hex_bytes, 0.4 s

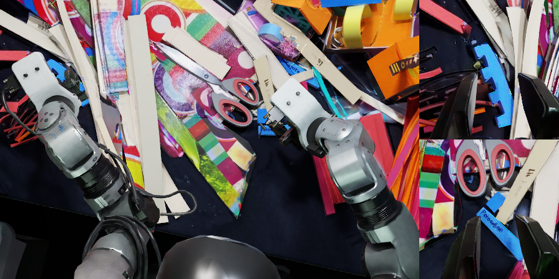R 118 875 208, -44 81 39, 71 4 70, 30. L -257 895 285, -21 69 69, 88 -17 44, 37. Camera 953, 0 98 20, 100 0 0

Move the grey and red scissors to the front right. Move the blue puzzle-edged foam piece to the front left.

8AA7E492985883D75AA5F7CB81F81192175C7548D4
